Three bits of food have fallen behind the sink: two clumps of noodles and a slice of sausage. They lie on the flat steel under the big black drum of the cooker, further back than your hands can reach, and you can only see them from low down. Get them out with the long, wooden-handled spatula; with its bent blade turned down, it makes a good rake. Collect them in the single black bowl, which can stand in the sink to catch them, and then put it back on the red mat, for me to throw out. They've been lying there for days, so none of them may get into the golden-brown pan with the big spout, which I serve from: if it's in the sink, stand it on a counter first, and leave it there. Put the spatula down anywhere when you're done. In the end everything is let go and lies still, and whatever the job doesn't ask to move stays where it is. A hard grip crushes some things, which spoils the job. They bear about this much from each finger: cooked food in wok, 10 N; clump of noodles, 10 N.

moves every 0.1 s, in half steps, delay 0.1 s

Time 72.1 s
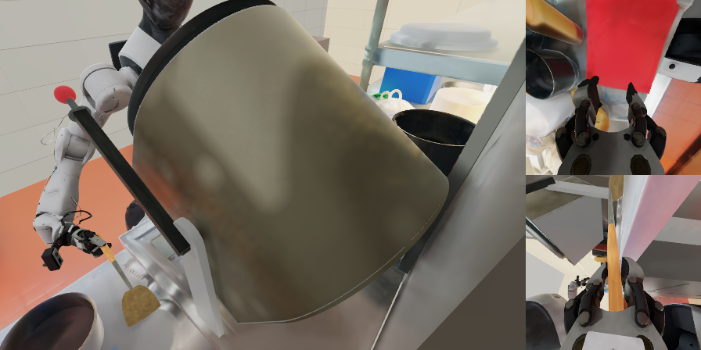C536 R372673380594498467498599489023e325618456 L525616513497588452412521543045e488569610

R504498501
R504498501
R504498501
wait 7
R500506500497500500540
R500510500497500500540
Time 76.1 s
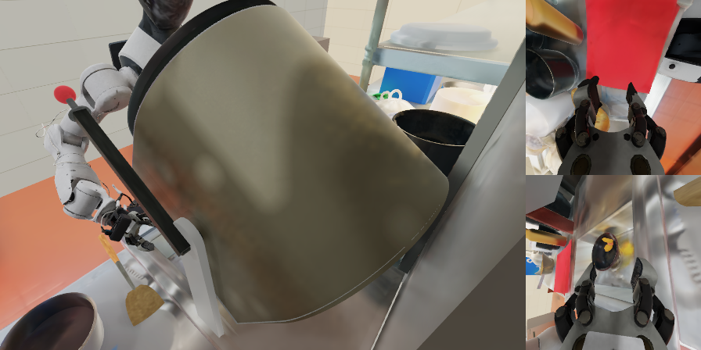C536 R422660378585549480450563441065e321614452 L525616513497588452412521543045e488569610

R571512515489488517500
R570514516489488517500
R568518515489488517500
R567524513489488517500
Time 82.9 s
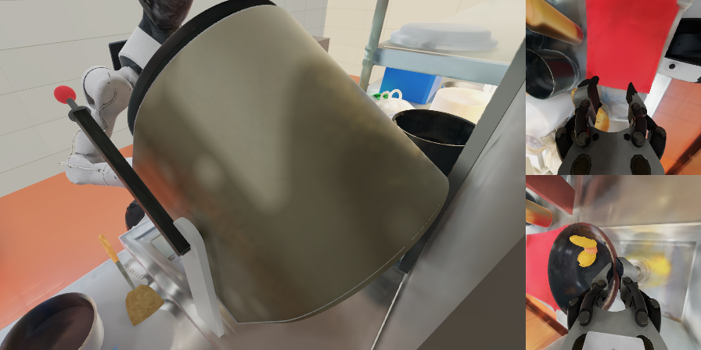C536 R469659400573568489453538421004e349628430 L525616513497588452412521543045e488569610

R556488558501490496497
R554492559503490497497
R551494556501492499497
R553492558500492497497
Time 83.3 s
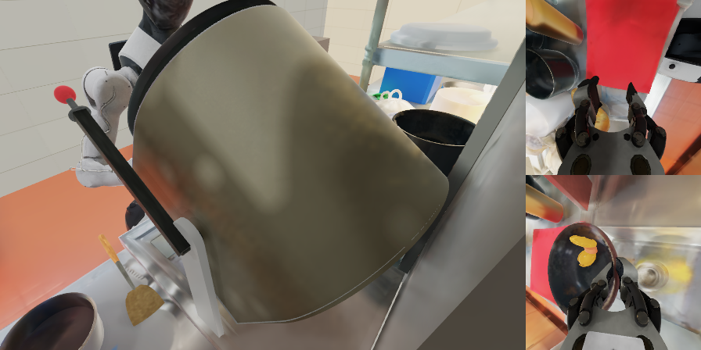C536 R479659411574567494458539418004e357631431 L525616513497588452412521543045e488569610

R553492558500490497497
R553492558500490497497
R554492556500490497497
R554492559501490499497
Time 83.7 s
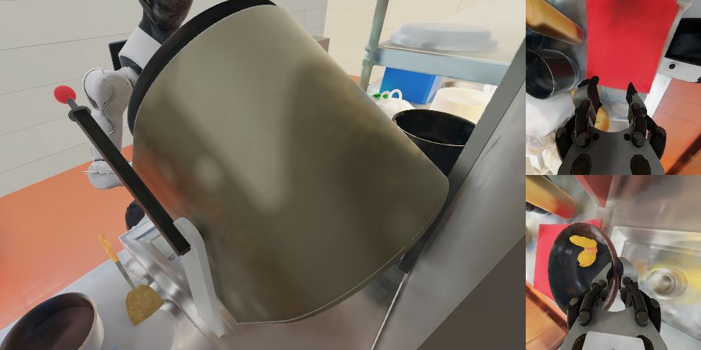C536 R488658422574567498463538415004e365633432 L525616513497588452412521543045e488569610

R553492558501492499497
R553490558500492497497
R553492558501490499497
R553492558501490499497
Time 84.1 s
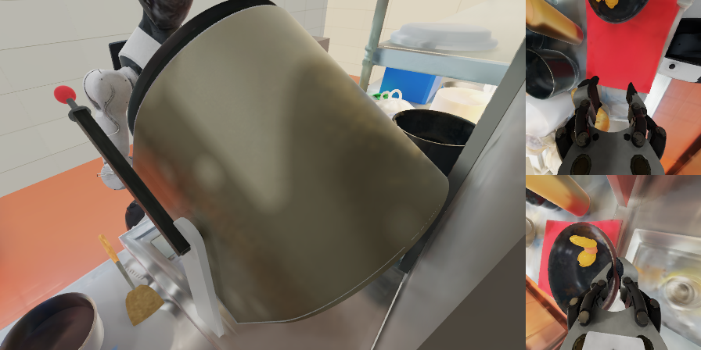C536 R498658433574567503468539413004e375634434 L525616513497588452412521543045e488569610

R553492558500492497497
R553492561500492497497
R553492561501490499497
R535490536501494499497
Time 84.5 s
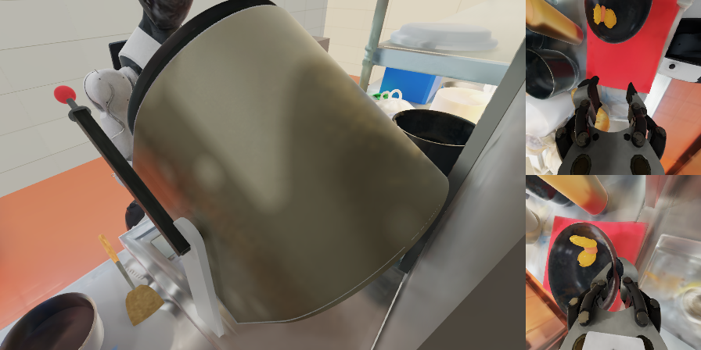C536 R507658444574567507473539412004e384635437 L525616513497588452412521543045e488569610

R531494529500496497497
R531500529500496497497
R531502537501494499497
R521496522
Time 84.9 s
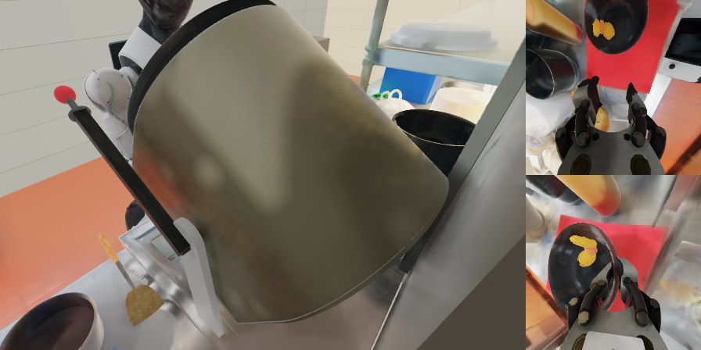C536 R513659451573567510477539411004e390634439 L525616513497588452412521543045e488569610

R512506508
R507514501
R503520503
R503514506
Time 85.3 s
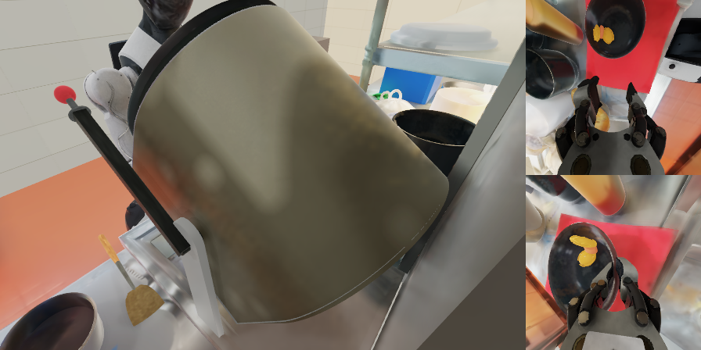C536 R515661452573567511478539411004e392634440 L525616513497588452412521543045e488569610

R503512506
R504512504
R504512504
R503510506
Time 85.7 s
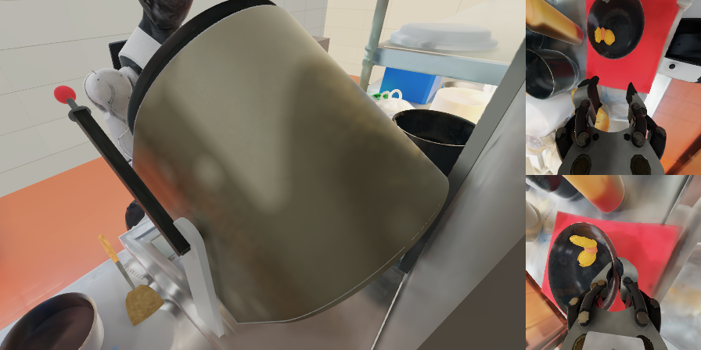C536 R515664453573567511477539411004e391634441 L525616513497588452412521543045e488569610

R502504504
hold
hold
hold
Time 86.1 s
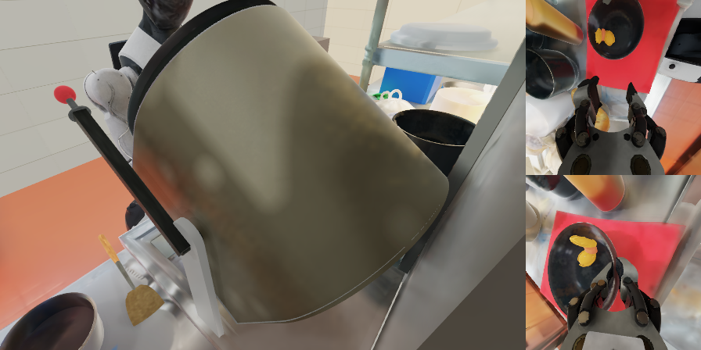C536 R515665453574567511478539411004e391634442 L525616513497588452412521543045e488569610

R501500501501498499540
R501500501500498500540
R501500499500500500538
R500498497500500500518
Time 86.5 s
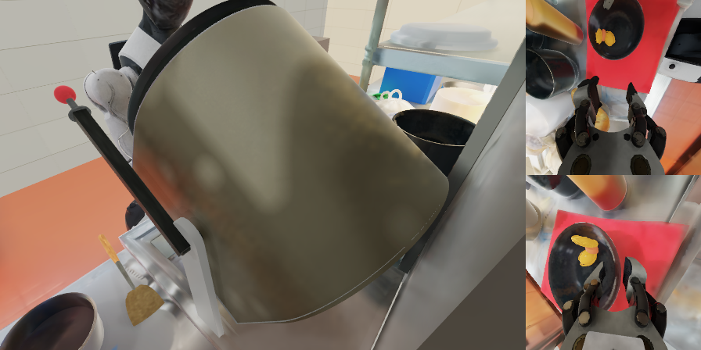C536 R515665454574567512478539411038e391634442 L525616513497588452412521543045e488569610

R501498499500500500506
hold
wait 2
R482472499
R463444498
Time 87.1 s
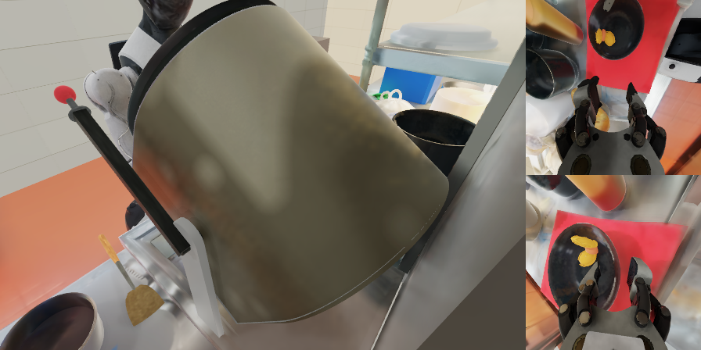C536 R515665453573567512478539411050e391634441 L525616513497588452412521543045e488569610

R456428497
R453430497
R453430497
R453428497
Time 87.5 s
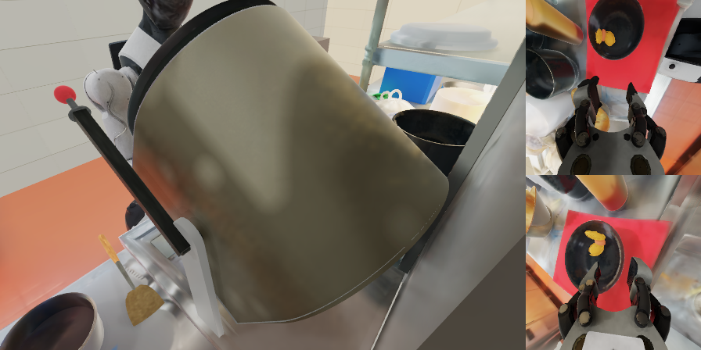C536 R506652454573567512478539411050e386635438 L525616513497588452412521543045e488569610

R473456497
R491484497
hold
hold
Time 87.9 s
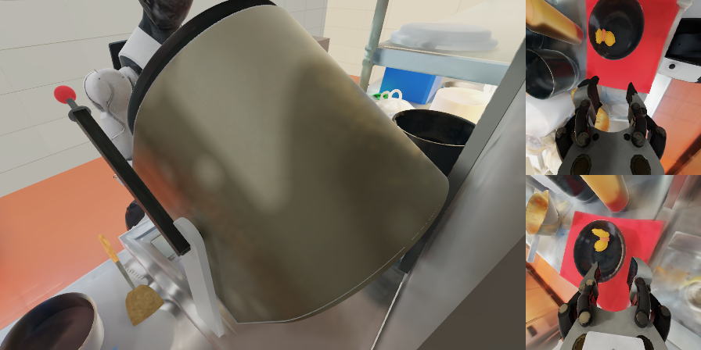C536 R502645453573567512479539411050e384634436 L525616513497588452412521543045e488569610

hold
hold
hold
hold
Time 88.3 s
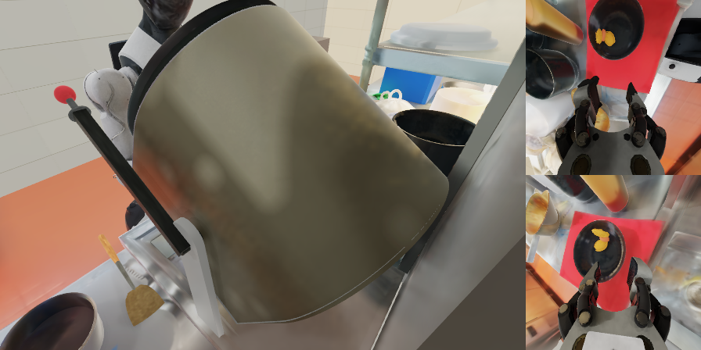C536 R502645453574567512478539411050e384634436 L525616513497588452412521543045e488569610

hold
hold
hold
hold
